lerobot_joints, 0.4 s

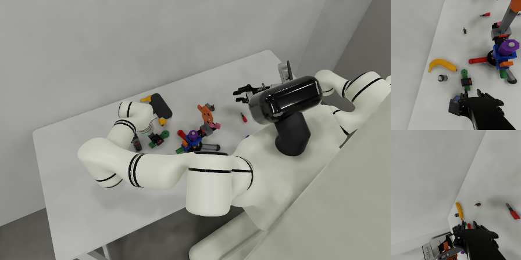R joints 6 78 -121 -87 -48 -28 -177, 388 -166 168, 61 66 -44, -37 -25 -90, 29. L joints -42 -79 133 78 112 54 225, 420 207 104, 28 -18 -94, -96 -14 -26, 33. Camera -176 348 1035, 48 -27 -83, -49 -87 0
{"right_j1.pos": 6.3, "right_j2.pos": 78.5, "right_j3.pos": -120.7, "right_j4.pos": -87.2, "right_j5.pos": -48.1, "right_j6.pos": -28.3, "right_j7.pos": -177.1, "right_grip.pos": 48, "left_j1.pos": -42.5, "left_j2.pos": -79.3, "left_j3.pos": 132.8, "left_j4.pos": 77.5, "left_j5.pos": 111.5, "left_j6.pos": 54.4, "left_j7.pos": 224.9, "left_grip.pos": 55}

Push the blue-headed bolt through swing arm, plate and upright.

{"right_j1.pos": 7.1, "right_j2.pos": 74.2, "right_j3.pos": -124.6, "right_j4.pos": -90.2, "right_j5.pos": -45.3, "right_j6.pos": -24.3, "right_j7.pos": -168.2, "right_grip.pos": 48, "left_j1.pos": -49.1, "left_j2.pos": -85.3, "left_j3.pos": 133.7, "left_j4.pos": 63.3, "left_j5.pos": 109.0, "left_j6.pos": 58.3, "left_j7.pos": 224.7, "left_grip.pos": 55}
